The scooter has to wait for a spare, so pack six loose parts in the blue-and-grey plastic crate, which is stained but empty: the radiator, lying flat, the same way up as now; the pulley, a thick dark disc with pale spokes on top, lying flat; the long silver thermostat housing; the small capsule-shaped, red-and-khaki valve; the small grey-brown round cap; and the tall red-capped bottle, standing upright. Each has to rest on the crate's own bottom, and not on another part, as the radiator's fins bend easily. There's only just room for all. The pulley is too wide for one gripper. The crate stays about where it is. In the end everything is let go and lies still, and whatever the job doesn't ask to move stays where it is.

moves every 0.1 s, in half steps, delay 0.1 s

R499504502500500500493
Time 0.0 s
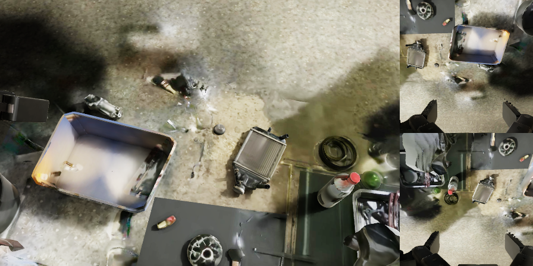C563 R577606288509589545402501518088 L437604316507588547402499518088

R498510507500500500493
R490532523498502501493
R484550535
R471580557496504501500
R468596568496506501500
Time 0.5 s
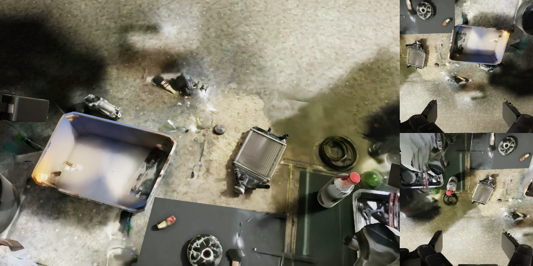C563 R575613292509589545402501519081 L437604316507588547402499518088

R459616583495508503500
R460620585495508503500
R458624587495508503500
R458624587494508502500
R458624587494508502500
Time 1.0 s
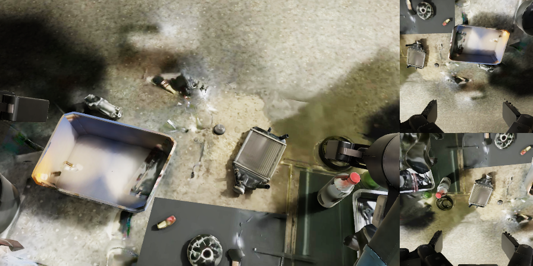C563 R566638310510591541403500525081 L437604316507588547402499518088

R458624587495506503500
R458624585495506503500
R458624585495506503500
R456624586494508502500
R459622589494508502500
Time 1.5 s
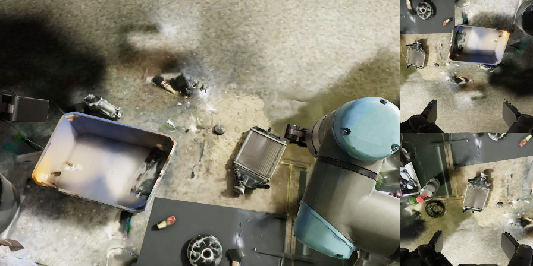C563 R557666330511593536405499530081 L437604316507588547402499518088

R459622589494508502500
R459624589495508503500
R458624587495508503500
R458624587494506502500
R458622587494506502500
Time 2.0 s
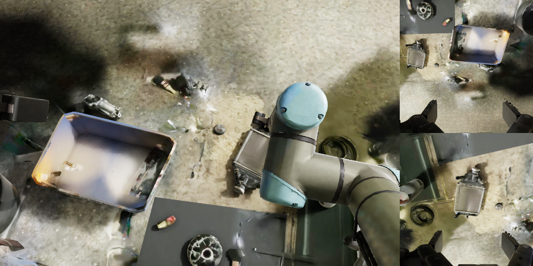C563 R548694349511594531407499536081 L437604316507588547402499518088

R457624588494506502500
R457624588495508503500
R458624587494508502500
R458624587496508501500
R458624585496508501500
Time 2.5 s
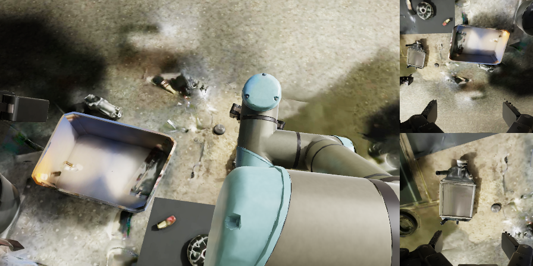C563 R539721369511596527409499541081 L437604316507588547402499518088

R456626586495508503500
R458624585495508503500
R458626587494506502500
R458626585494506502500
R457626583494506502500
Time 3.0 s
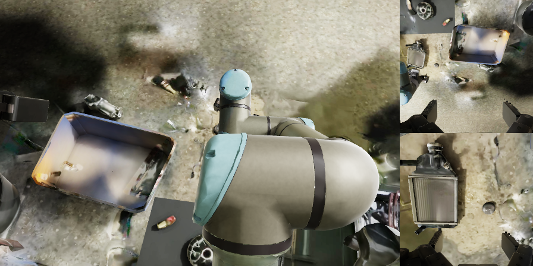C563 R529749389511597523411500546081 L437604316507588547402499518088

R459626581495508503500
R464620569494506502500
R470614559496506501500
R478592537
R486574524
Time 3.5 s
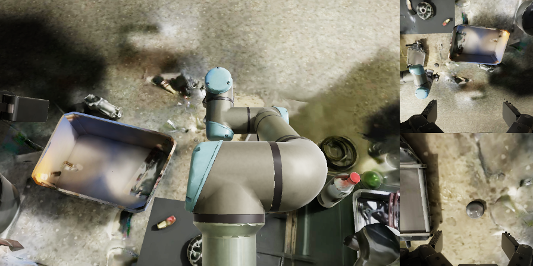C563 R521775405511598519414500551081 L437604316507588547402499518088

R494544508
R497530503
R499512498
R500506500
hold
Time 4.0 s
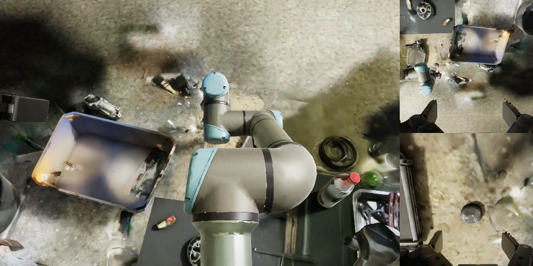C563 R520783408511598518414500551081 L437604316507588547402499518088

hold
R498508499
R498512499
R496532499498500501500
R494546500
R492556500
R494556500
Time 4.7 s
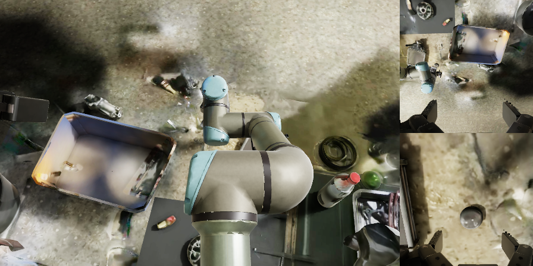C563 R520789408511598518414501551081 L437604316507588547402499518088

R496548501
R501542502
R501532504
R501530504
R502524501
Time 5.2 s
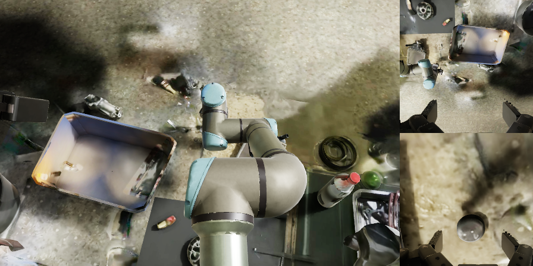C563 R519798408511598518414501551081 L437604316507588547402499518088

R502520501
R502514501
R502510501
R502506499
hold
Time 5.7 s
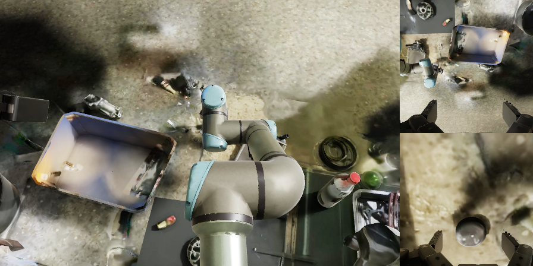C563 R520801409511598518414501551081 L437604316507588547402499518088

hold
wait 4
R501506502501502502460
R501514504501502502460
R501512504500500500460
R501506502500500500460
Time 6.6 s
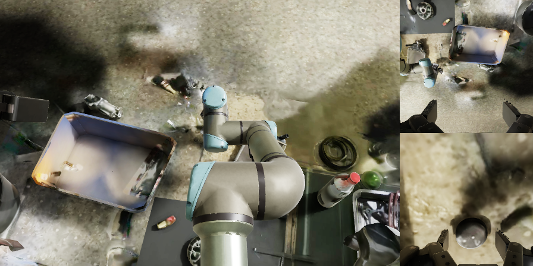C563 R520802409510598518414500552066 L437604316507588547402499518088

R500500500500500500460
R499500498500500500460
R500494500500500500460
R500490500500500500460
R500468500
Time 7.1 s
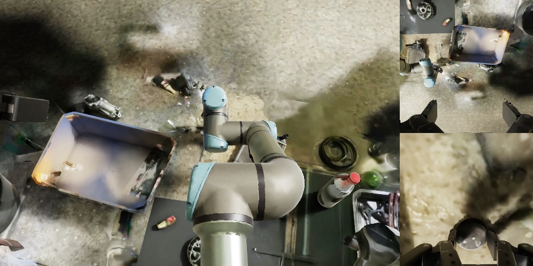C563 R520803409511598518414500551045 L437604316507588547402499518088

R501444502
R501410504
R502392506
R499378504
R499374502
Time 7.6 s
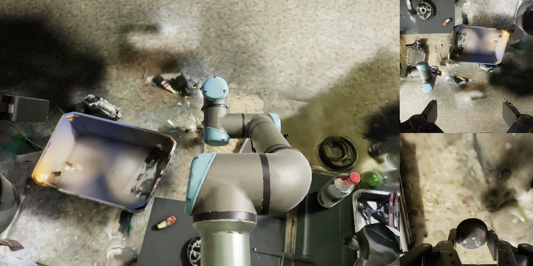C563 R520788409510598517414500551045 L437604316507588547402499518088

R488382495502508499490
R478394485500514500490
R450422465500530500490
R431442450500540500490
R405468429502556499490
